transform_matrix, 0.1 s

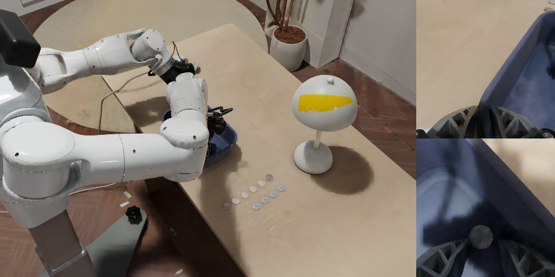R 473 -42 10, 15 -14 -98, -67 -75 0, 33. L 560 130 47, 38 -60 -71, -83 -56 4, 11. Camera -43 -792 1086, 38 55 -74, 82 -57 0
right matrix: 0.730 -0.666 0.153 0.473 -0.651 -0.746 -0.140 -0.042 0.207 0.003 -0.978 0.010; gripper: 0.033
left matrix: 0.418 -0.827 0.376 0.560 -0.571 -0.561 -0.600 0.130 0.707 0.037 -0.707 0.047; gripper: 0.011

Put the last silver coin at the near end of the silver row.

right matrix: 0.730 -0.666 0.154 0.473 -0.652 -0.746 -0.140 -0.042 0.208 0.002 -0.978 0.007
left matrix: 0.420 -0.827 0.375 0.560 -0.571 -0.562 -0.599 0.130 0.706 0.037 -0.708 0.047; gripper: 0.003
